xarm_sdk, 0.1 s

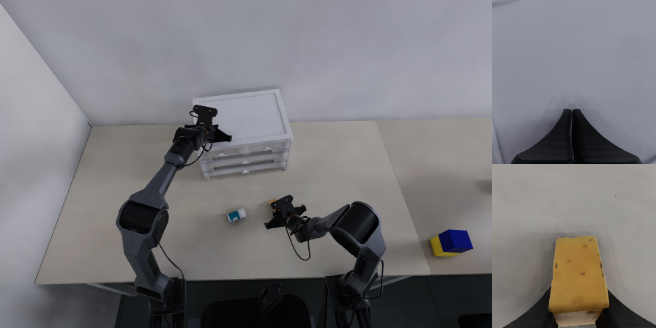R 274 -94 20, 60 27 -75, 41 -91 0, 24. L 498 132 244, 67 -23 -70, -32 -95 0, 0. Camera -113 30 1018, 52 -1 -85, -2 -100 -1
right.set_servo_cartesian([274.2, -94.4, 19.8, -180.0, -41.1, 24.2])
right.set_gripper_position(204)
left.set_servo_cartesian([497.8, 132.4, 244.2, 179.7, -45.3, -18.4])
left.set_gripper_position(0)

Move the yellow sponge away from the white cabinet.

right.set_servo_cartesian([273.8, -95.5, 19.5, -180.2, -41.0, 24.4])
right.set_gripper_position(0)
left.set_servo_cartesian([496.5, 132.7, 237.4, 180.2, -43.7, -18.7])
